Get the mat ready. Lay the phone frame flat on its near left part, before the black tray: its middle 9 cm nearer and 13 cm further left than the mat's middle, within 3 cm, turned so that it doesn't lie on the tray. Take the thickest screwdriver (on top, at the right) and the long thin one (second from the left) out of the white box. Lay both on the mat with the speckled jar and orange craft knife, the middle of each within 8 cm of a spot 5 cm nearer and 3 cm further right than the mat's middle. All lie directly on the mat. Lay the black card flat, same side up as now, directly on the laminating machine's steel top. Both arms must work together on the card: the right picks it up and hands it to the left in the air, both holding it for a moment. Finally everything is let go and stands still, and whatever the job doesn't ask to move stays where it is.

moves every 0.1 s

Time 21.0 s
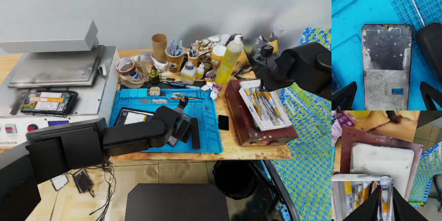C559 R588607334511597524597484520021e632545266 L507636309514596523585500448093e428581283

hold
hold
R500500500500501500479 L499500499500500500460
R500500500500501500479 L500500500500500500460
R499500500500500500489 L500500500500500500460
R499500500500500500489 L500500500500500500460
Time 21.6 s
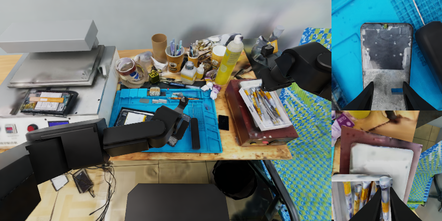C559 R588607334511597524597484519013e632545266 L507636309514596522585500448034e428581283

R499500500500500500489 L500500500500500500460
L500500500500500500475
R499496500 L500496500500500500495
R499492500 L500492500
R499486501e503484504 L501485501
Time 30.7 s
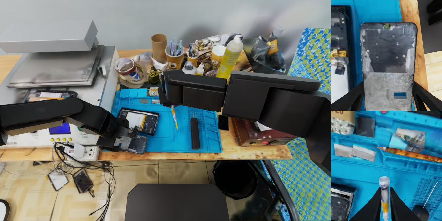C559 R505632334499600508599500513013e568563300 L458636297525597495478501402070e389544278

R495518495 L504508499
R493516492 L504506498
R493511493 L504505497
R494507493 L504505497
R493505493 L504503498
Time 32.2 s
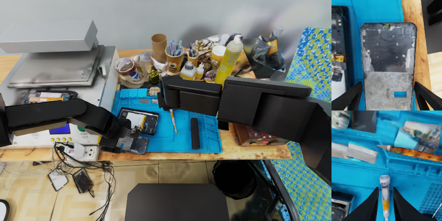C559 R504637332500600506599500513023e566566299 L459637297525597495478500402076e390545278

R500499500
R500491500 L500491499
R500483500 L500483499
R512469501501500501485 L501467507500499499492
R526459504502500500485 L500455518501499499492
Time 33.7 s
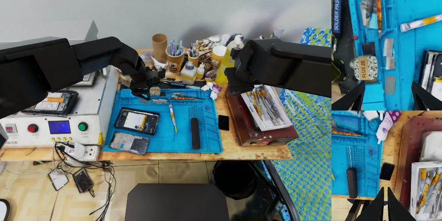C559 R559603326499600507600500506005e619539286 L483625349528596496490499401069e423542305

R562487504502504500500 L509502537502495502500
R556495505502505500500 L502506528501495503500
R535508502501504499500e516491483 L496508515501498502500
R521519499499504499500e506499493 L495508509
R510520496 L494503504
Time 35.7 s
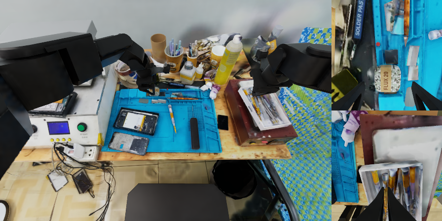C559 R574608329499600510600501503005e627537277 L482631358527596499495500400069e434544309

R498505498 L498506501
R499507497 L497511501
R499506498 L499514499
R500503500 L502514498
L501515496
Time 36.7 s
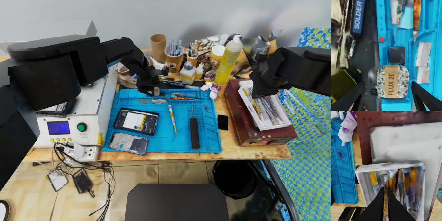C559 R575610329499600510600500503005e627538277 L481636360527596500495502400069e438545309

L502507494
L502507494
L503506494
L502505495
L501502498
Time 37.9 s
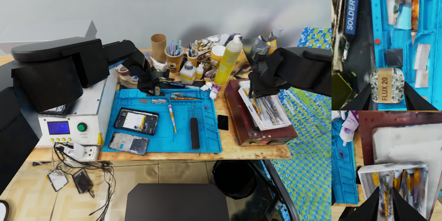C559 R574610329499600510600501504021e627538277 L482637359527596499495501400045e438546309

R503500500 L499500500500500501460
R503501499500500500493 L500499500500500500460
R504502500500500499493 L500499499500500500460
R504502499 L500496500
R504503499 L499493499
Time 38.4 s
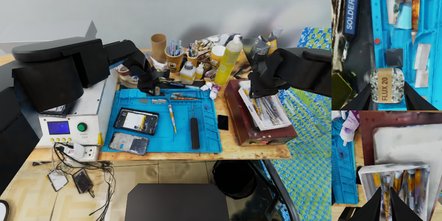C559 R574611329499600510600501504014e627538277 L482637358525597499495500400045e438546309

R505503499 L500486500
R505504499 L499480501
R505505499 L495474504
R505507499 L496468507
R505507499 L498473509502500498490
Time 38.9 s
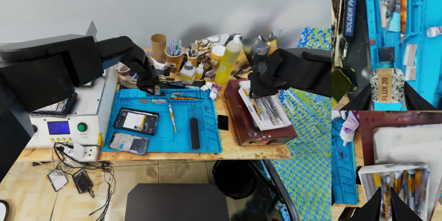C559 R574611329499599510600501504014e627538277 L482632356524597497495499400045e434544309

R505506499 L500482508502500498490
R506506499 L498490507
R506506499 L499491506
R505506499 L498492506
R505506499 L498492506
R505506499 L497492505
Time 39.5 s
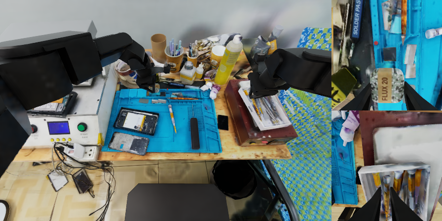C559 R574611329499599510600501504014e627538277 L482629357525597498494499400045e433543309

R506506499 L497493504
R505506499 L499497502
R506506499
R505506499
R506506499
R505506499
R505502499
R504498499
R504498499
R504498500
R504500500
R504501500
R504503500
R504504499
R504506499
R504507499
R505507499
R505507499
R505507499
R505507499
R505507499
R505507499
R505506499
R505507499
R505507499
R505507499
R505506499
R505506499
R505507499
R505507499 L504499477500501500490
R505507499 L509499453500502500490
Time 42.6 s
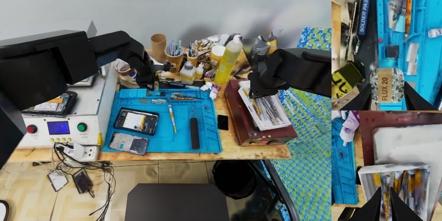C559 R574611329499599510600501505014e627538277 L482627356523597501497502400045e429543307

R505507499 L515501432498507497490
R505507498 L517504428498507497490
R505507499 L520498432499506497490
R505507498 L519495433499506497490
R505507499 L517497434499506497490e479523477
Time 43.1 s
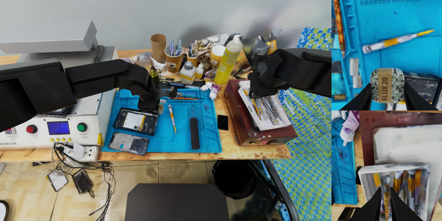C559 R574611329498599510600501505014e627538277 L487628325524597499491501400045e412551297

R505507499 L516498432498506498490e482525476
R505507499499501499486 L515502439498504497490
R505507499499501499486 L512503449499504497490
R505507497499502499495 L506511469
R504507497499501499495 L502518481
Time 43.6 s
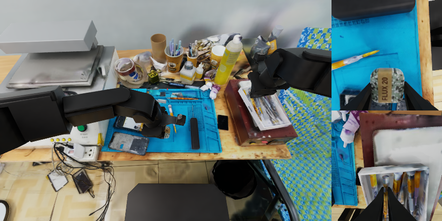C559 R574611330498599511600501504006e627538277 L493631303527596497485501401045e408560290

R504507496499501499495 L499519494
R504507496 L498518498
R504507496 L498514500
R504507496 L501512498
R504507496 L503508496
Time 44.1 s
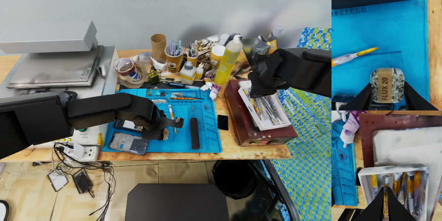C559 R574611330498599511600501504006e627538277 L492636304526596498487501401045e409562289

R504507496 L502506495
R504507496 L502504495
R504507496 L502503496
R504507496 L502504496
R504507496 L502503496
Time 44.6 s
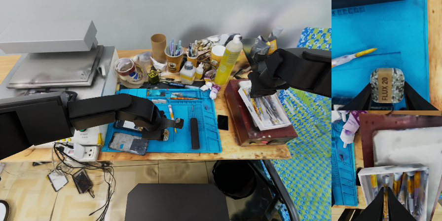C559 R574611330498599511600501504006e627538277 L492637304526597497487501401045e409562289

R504507496 L502503496
R504507496 L501501498
R504507496
R504507496
R504507496
R504507496
R504507496
R502503496498501499514 L500500500500501500517
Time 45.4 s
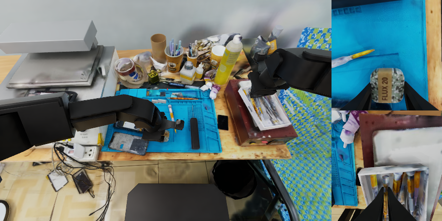C559 R574611330498599511600501504006e627538277 L492637303526596497486500401045e409563289

R500500497498501499509 L500499500500501500517
R500500497499500499506 L500499501500500501516
R499500499
R498499501 L501492501
R498500502 L500485501
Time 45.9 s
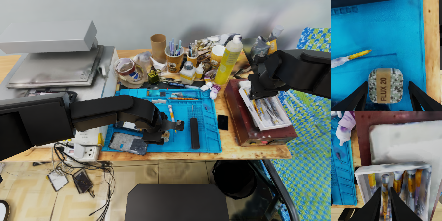C559 R574612328500600509600500503014e627538277 L492637302525597495486499401060e409563288

R498501502 L498472502501500499526
R498501502 L496461505502500499526
R499501502 L489464508506489493514
R499502502 L485470510510477488500
R499501502 L476478499508474487500
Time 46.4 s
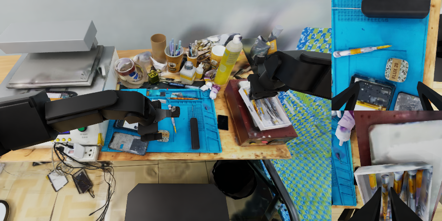C559 R574613329500600509600500503014e627539277 L490624306535593511508509401085e400560282

R499501501 L477481491507475486500
R499501501 L477480494508475486500
R499501501 L476479497508475486500e472507451
R499501501 L476482497508474487500e477509453
L477483497508474486500
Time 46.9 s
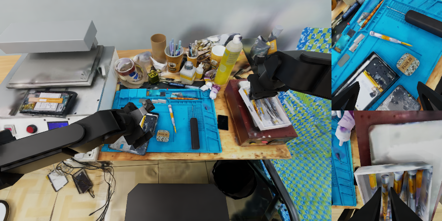C559 R574613329500600510600500503014e627539277 L479616307544578545557514419085e387565260

L478482497508475486500
L476482499508474487500
L477484497507474487500
L478483497508475487500
L482484498507478487500
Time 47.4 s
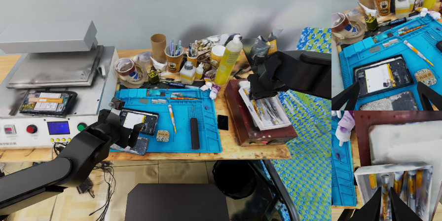C559 R574613329500600510600500503014e627539277 L466609309530559575591507458085e384571245

L487486498506480488500
L496490499504489493500e508515483
L503495498501498497500e504507491
L499496500
L499496500
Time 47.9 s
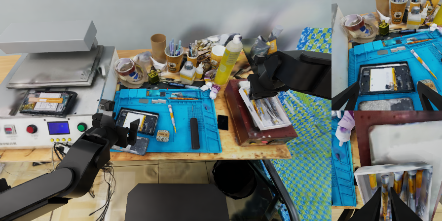C559 R574613329500600510600500503014e627539277 L464607309524553581596501471085e387576239

L499496499
L500497499
L499498499
hold
hold
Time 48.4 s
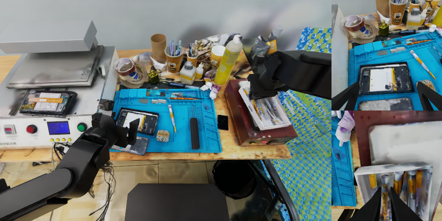C559 R574613329500600510600500503014e627539277 L464606308524552582596500471085e386576239

hold
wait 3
R499501500500500500487
R499501500500500500487
R498502499499500500493
R498502499499500500493
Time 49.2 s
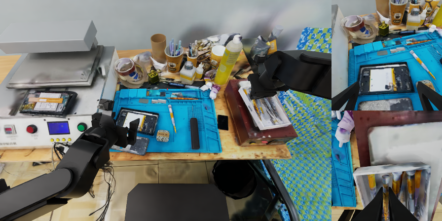C559 R575613329500599510600500503008e627539277 L464606308524552582596500471085e386576239

R498501500500499500493
R498501500
R498497499
R498493499
R498484500
R498475500
R498468502
R498460506503499501493
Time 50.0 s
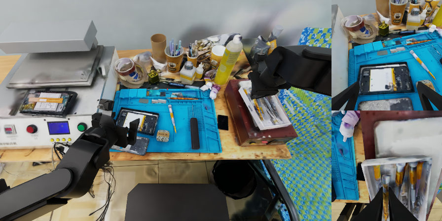C559 R573608327500600506600500504008e627537278 L464606308524552582596500471085e386576239

R502470506503500501493
R504482505504501501493
R504489503
R503489502
R503489503
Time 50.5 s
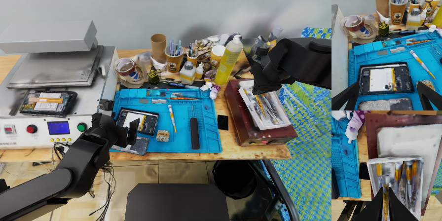C559 R573604328500600508600500504008e627535278 L464606308524552582596500471085e386576239

R504489502
R503491502
R501493503
R499495503
R499498501
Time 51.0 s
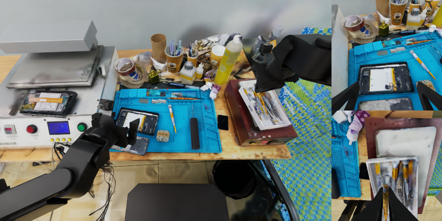C559 R574602329499600509600500503008e627534278 L464606308524552582596500471085e386576239

R500499500
hold
R475499501
R451500503499500499493
R426508503500494501493
R422516501500493501493
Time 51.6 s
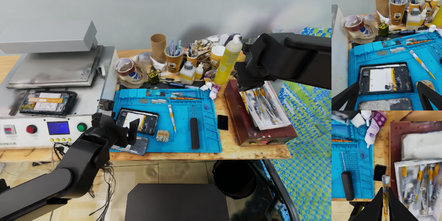C559 R557602330499600509600501501008e617538288 L464606308524552582596500471085e386576239

R437526496499496500493
R443534496
R445541492497499499493
R443542491497499499493
R442540494
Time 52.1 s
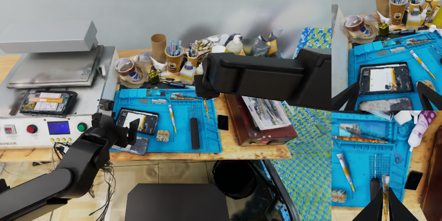C559 R529615330498599510600501504008e594550299 L464606308524552582596500471085e386576239

R443540493498499499493
R450541493497499498493
R457540494
R474537497
R486535497
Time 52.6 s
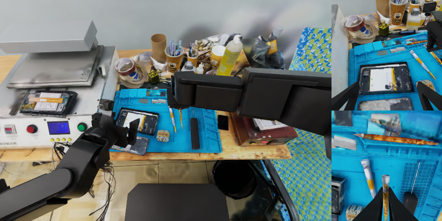C559 R510631330499600508600501505008e574562302 L464606308524552582596500471085e386576239

R495528498
R496522498
R494516498
R493514496e493514493
R493510495e494512493
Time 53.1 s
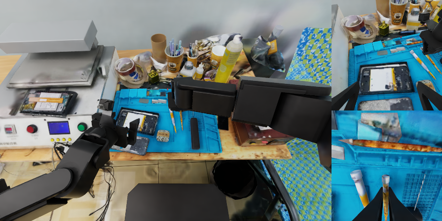C559 R511637332501600509600499503008e572566299 L464606308524552582596500471085e386576239

R492509492
R492505494
R492504495
R492505495
R492505495
R494504494
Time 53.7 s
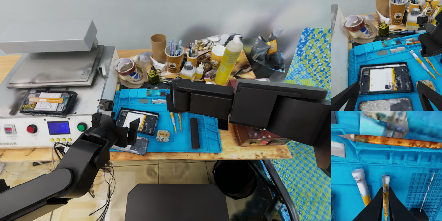C559 R509639330500600508600500504008e571568299 L464606308524552582596500471085e386576239

R498502497
hold
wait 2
R500500500500500500514
R500500500500500500508
R500500499500500500506
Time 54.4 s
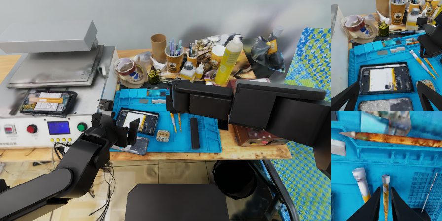C559 R509639330500600508600499504016e570568298 L464606308524552582596500471085e386576239

hold
R499492500
R499484500
R501475505501494501526
R503470511502488501526
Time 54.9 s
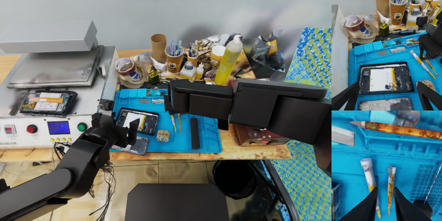C559 R507635328498600505600501510033e571566300 L464606308524552582596500471085e386576239

R510475519504478501516
R518486520504471500500
R524494518503471498500
R523494521503471499500
R523493528503471499500
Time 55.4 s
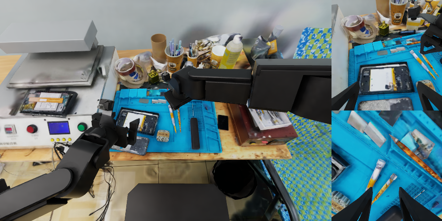C559 R507630333490599505577505563042e579554304 L464606308524552582596500471085e386576239

R528495533504472498500
R530498536505473498500e512480504
R530499533504473498500e507483504
R526501529502474499500
R525498531504473499500
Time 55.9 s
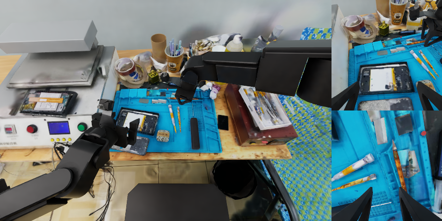C559 R514631342485599501527503596042e580547307 L464606308524552582596500471085e386576239

R520500527504478498500
R511503519503482498500
R503505511502490499500
R503505509
R505502507
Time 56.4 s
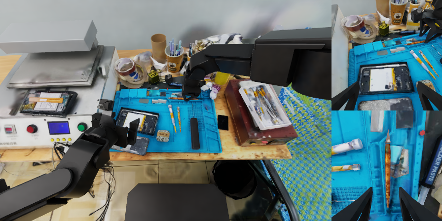C559 R518634348485599501506500600042e575543309 L464606308524552582596500471085e386576239

R504500504
R501497503
R500497503
R500497502
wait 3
R500498501
hold
R500498501
R500498502
R500498502
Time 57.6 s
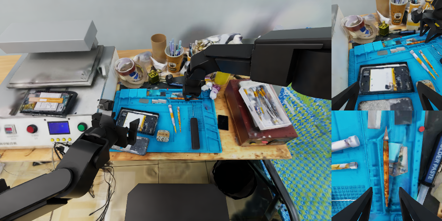C559 R519634348486599501506500600042e575543309 L464606308524552582596500471085e386576239

hold
hold
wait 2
R497504500
R495508500500499500500
R497512500
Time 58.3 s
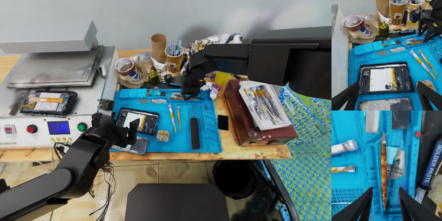C559 R517635349485599502505499600042e573543309 L464606308524552582596500471085e386576239

R500515498
R504514498
R504515495
R502513493
R501510493
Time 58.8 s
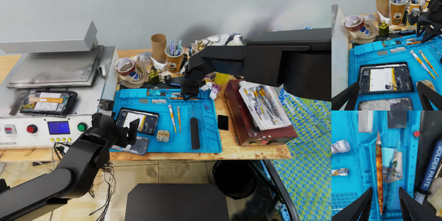C559 R517637351486599503506498600042e571544309 L464606308524552582596500471085e386576239

R501508494
R501507494
R501506495
R500502498
hold
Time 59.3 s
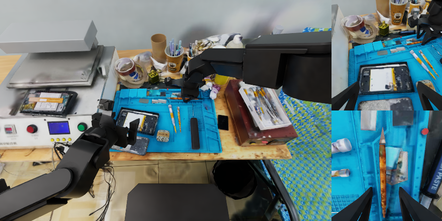C559 R517639349486599502506499600042e571545309 L464606308524552582596500471085e386576239

hold
hold
R500500499500500500460
R500500499500500500460
R500500499500500500474
R500500499500500500494
